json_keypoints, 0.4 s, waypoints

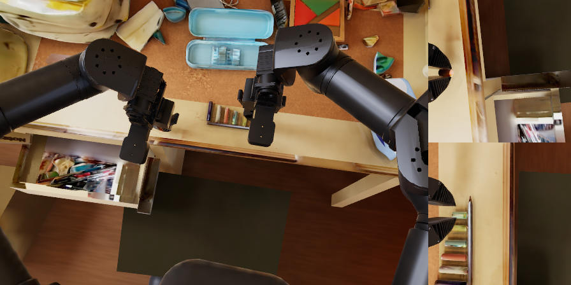R 489 -46 47, 0 0 -100, 2 100 0, 14. L 441 179 33, 8 -2 -100, 15 99 -1, 9. Camera 147 14 950, 28 4 -96, 13 -99 0
{"right": {"points": [489.6, -45.6, 167.0, 489.0, -63.2, 47.0, 489.7, -28.7, 46.9]}, "left": {"points": [431.0, 181.0, 152.2, 442.9, 192.9, 32.5, 438.6, 164.7, 32.7]}}

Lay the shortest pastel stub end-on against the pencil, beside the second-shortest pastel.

{"right": {"points": [468.4, -188.2, 221.6, 468.1, -206.0, 101.6, 468.7, -170.6, 101.6]}, "left": {"points": [454.7, 68.8, 169.4, 465.8, 77.8, 49.6, 463.9, 54.0, 50.0]}}
